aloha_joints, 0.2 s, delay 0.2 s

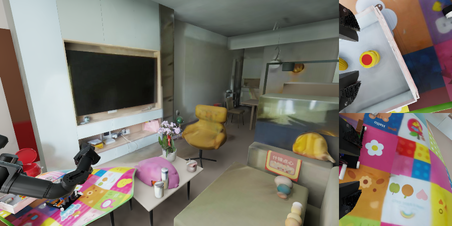R joints -55 -42 41 -91 -127 67 -56, 515 -129 239, 35 38 -86, 27 -92 -29, 46. L joints -71 80 -108 -137 -13 44 -59, 267 312 79, 0 2 -100, -96 29 1, 53. Camera -243 -1218 1021, 89 39 -24, 41 -91 0
[-1.244, 1.403, -1.891, -2.392, -0.226, 0.773, -1.023, 0.64, -0.962, -0.733, 0.712, -1.587, -2.216, 1.171, -0.979, 0.55]

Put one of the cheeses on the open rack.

[-1.230, 1.413, -1.901, -2.410, -0.227, 0.780, -1.001, 0.63, -0.962, -0.733, 0.712, -1.587, -2.216, 1.171, -0.979, 0.56]
